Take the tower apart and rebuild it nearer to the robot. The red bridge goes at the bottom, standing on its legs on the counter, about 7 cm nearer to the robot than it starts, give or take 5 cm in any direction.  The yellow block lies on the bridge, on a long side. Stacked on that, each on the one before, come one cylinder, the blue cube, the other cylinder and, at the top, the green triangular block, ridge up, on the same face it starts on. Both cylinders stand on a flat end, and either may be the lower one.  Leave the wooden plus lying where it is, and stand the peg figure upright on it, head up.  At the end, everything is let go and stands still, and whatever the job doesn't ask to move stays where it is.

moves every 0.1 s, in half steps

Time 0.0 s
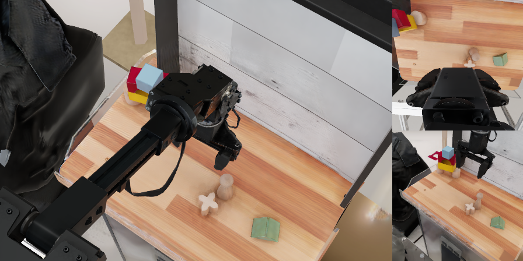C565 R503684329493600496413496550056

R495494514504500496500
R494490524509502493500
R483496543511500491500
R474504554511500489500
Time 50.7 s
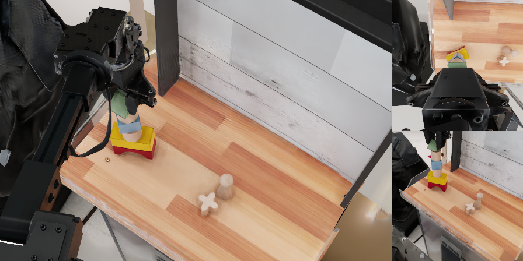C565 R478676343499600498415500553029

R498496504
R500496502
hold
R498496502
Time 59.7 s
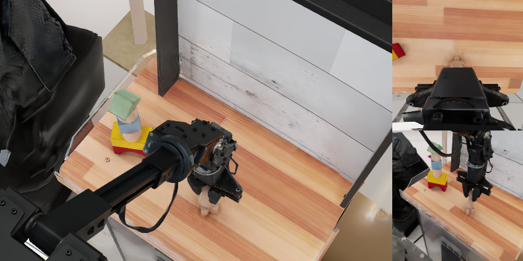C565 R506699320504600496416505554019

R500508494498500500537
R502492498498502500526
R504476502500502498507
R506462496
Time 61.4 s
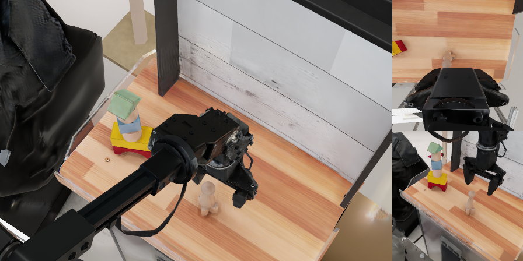C565 R510686317504600496416506554055

hold
hold
hold
hold
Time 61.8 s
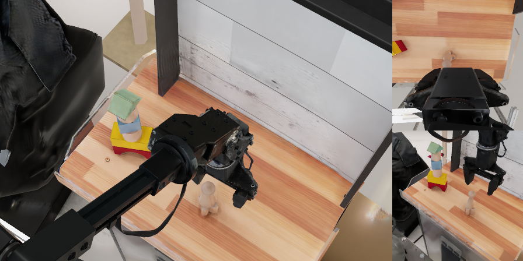C565 R510686317504600496416506554055

hold
hold
hold
hold
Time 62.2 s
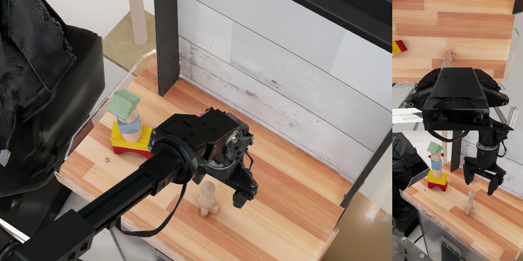C565 R510686317504600496416506554055

hold
hold
hold
hold
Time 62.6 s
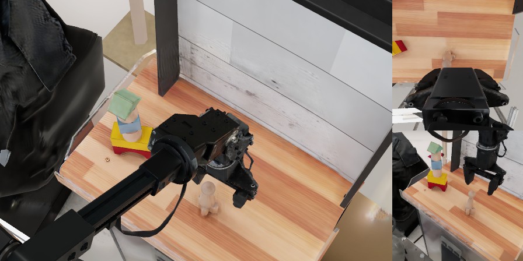C565 R510686317504600496416506554055

done
